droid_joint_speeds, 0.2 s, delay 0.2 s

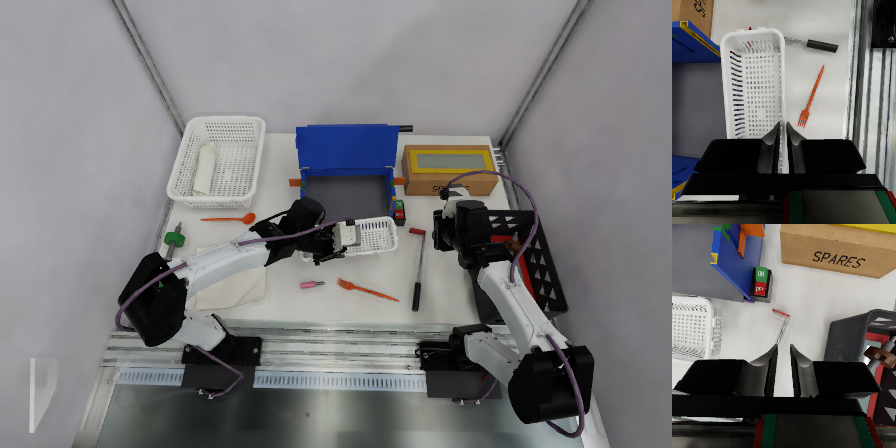R joints 9 58 40 -23 -1 -1, 290 -257 139, 75 14 -65, 18 -98 0, 18. L joints -45 83 53 -14 26 32, 229 1 133, 15 -78 -61, -99 -9 -12, 7. Camera -171 2 960, 51 2 -86, 3 -100 0

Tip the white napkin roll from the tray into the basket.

[0.00, 0.00, 0.00, 0.00, 0.00, 0.00, 0.80, 0.00, 0.15, -0.09, 0.18, 0.00, 0.06, 1.00]
